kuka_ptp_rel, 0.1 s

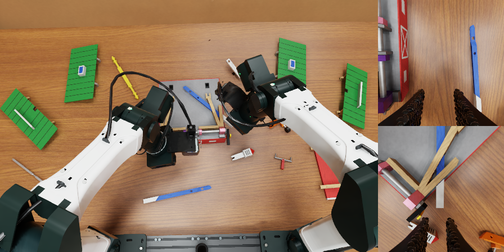R joints 20 100 72 -48 -8 -26, 336 -107 109, 16 20 -97, 73 -68 -2, 18. L joints -26 93 61 -55 18 59, 234 80 102, -8 -30 -95, -99 -6 10, 33. Camera 67 33 789, 35 0 -94, -2 -100 0

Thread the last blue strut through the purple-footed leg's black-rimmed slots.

R: PTP_REL {A1 0.06, A2 0.16, A3 0.01, A4 0.08, A5 0.01, A6 0.06}
R: GRIP(17.1)
L: PTP_REL {A1 -1.09, A2 -2.17, A3 -2.63, A4 0.13, A5 -1.69, A6 -1.72}
L: GRIP(33.8)
